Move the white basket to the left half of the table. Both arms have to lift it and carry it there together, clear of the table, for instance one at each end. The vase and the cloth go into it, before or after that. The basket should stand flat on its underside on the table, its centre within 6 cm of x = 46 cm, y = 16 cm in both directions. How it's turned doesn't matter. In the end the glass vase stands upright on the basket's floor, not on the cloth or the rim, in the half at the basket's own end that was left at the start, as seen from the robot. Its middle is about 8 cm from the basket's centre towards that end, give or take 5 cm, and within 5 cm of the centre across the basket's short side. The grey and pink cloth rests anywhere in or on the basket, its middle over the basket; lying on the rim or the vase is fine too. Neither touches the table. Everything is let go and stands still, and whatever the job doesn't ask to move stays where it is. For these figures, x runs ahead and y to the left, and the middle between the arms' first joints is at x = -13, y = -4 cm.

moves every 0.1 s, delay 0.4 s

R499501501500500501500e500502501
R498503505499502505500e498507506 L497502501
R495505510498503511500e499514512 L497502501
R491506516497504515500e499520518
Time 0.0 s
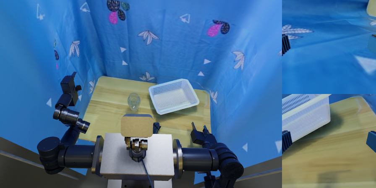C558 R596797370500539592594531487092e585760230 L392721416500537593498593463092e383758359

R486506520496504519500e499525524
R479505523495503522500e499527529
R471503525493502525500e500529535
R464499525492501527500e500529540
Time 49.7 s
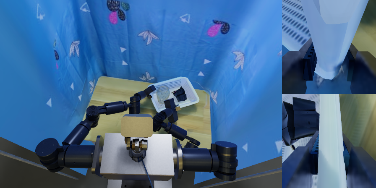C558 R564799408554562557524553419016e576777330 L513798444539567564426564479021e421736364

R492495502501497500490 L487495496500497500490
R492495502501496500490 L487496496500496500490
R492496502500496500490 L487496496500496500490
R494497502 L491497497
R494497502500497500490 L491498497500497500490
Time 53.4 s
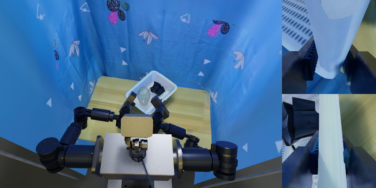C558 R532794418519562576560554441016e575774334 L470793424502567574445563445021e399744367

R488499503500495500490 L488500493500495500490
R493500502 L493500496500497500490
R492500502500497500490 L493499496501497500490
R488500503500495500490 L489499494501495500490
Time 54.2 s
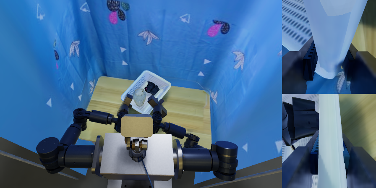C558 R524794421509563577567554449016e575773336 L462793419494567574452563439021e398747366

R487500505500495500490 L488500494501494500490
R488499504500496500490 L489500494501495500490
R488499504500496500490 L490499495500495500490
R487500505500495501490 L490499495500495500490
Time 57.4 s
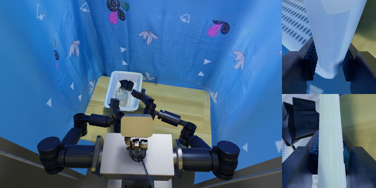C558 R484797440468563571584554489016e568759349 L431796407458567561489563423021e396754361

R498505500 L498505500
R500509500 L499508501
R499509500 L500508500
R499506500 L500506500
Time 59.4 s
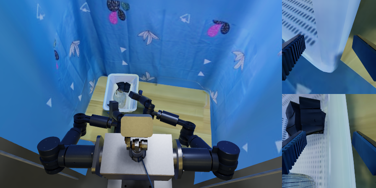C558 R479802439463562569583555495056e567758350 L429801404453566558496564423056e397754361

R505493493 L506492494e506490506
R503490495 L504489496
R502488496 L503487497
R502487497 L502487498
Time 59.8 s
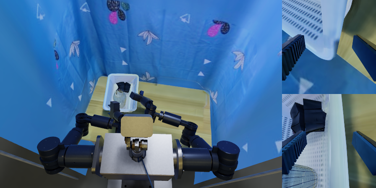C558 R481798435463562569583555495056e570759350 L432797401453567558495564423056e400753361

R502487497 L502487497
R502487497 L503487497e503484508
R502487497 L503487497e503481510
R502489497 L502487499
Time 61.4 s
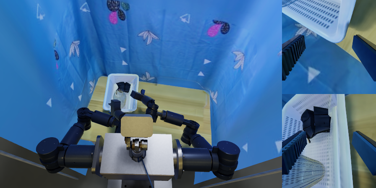C558 R483787431463562569584555495056e573758351 L434785398453566558495564423056e404744366

hold
hold
hold
hold
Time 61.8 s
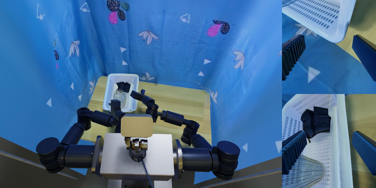C558 R483787431463562569584555495056e573758351 L434785398453566558495564423056e404744366

done
